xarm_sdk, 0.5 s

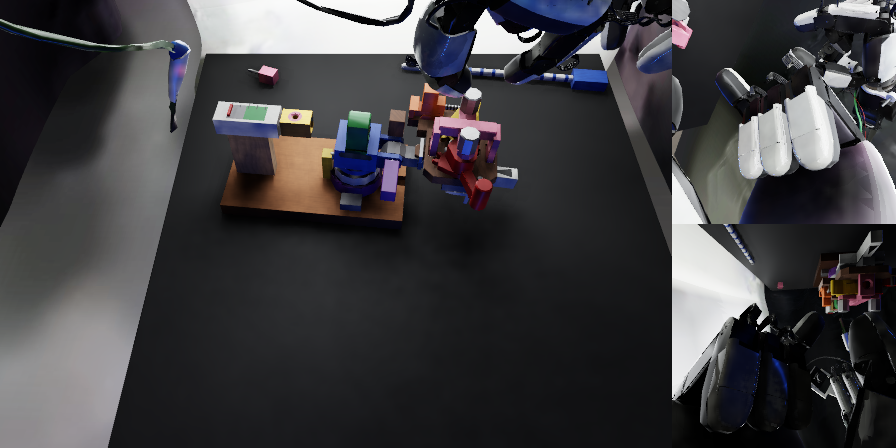R 524 -217 143, -44 81 -39, -89 -43 13, 22, tips 40 96 67, 43 48 72, 23 74 4, 38 72 -10, 49 71 -26. L 474 -80 165, -25 -5 -97, 11 -99 3, 27, tips 34 -99 74, 34 -45 76, 17 -76 7, 31 -76 -4, 42 -80 -24. Camera 138 46 463, 56 0 -83, -4 -100 -3
right.set_servo_cartesian([524.2, -217.1, 142.9, 161.3, 65.6, -81.6])
right.set_gripper_position(198)
right.move_thumb(39.9, 95.7, 66.8)
right.move_index(42.9, 48.2, 71.6)
right.move_middle(23.0, 74.3, 4.5)
right.move_ring(38.0, 71.8, -9.5)
right.move_little(49.4, 70.5, -26.0)
left.set_servo_cartesian([474.3, -79.9, 164.7, 178.3, 15.0, 5.7])
left.set_gripper_position(240)
left.move_thumb(33.9, -98.8, 74.2)
left.move_index(34.4, -45.2, 75.6)
left.move_middle(17.1, -76.4, 7.4)
left.move_ring(31.0, -75.6, -3.8)
left.move_little(42.3, -79.5, -24.2)

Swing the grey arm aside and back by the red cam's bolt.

right.set_servo_cartesian([524.1, -217.1, 142.9, 161.3, 65.6, -81.6])
right.set_gripper_position(233)
right.move_thumb(39.9, 95.5, 66.8)
right.move_index(42.9, 48.7, 71.4)
left.set_servo_cartesian([469.0, -71.5, 156.1, 180.8, 14.6, 4.8])
left.set_gripper_position(297)
left.move_thumb(34.0, -98.1, 74.0)
left.move_index(34.4, -45.8, 75.4)
left.move_middle(17.2, -76.4, 7.4)
